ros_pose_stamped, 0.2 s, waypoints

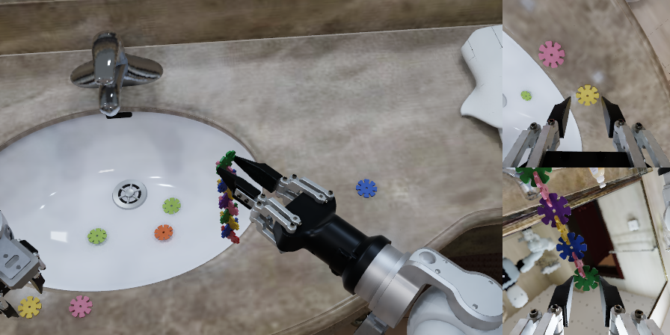R 502 -48 279, 70 71 0, -66 65 38, 31. L 468 250 19, 0 0 -100, -74 68 0, 44. Camera 82 -33 963, 52 -4 -85, -8 -100 0
right_pose: {position: {x: 0.5017, y: -0.0481, z: 0.2787}, orientation: {x: -0.141, y: 0.691, z: 0.397, w: 0.587}}
right_gripper: {position: 0.0311}
left_pose: {position: {x: 0.4682, y: 0.2498, z: 0.0188}, orientation: {x: 0.401, y: -0.916, z: 0.001, w: 0.003}}
left_gripper: {position: 0.0438}

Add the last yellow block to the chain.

right_pose: {position: {x: 0.5018, y: -0.0482, z: 0.2788}, orientation: {x: -0.141, y: 0.691, z: 0.397, w: 0.587}}
right_gripper: {position: 0.0172}
left_pose: {position: {x: 0.4671, y: 0.2488, z: 0.0130}, orientation: {x: 0.401, y: -0.916, z: 0.001, w: 0.003}}
left_gripper: {position: 0.0441}
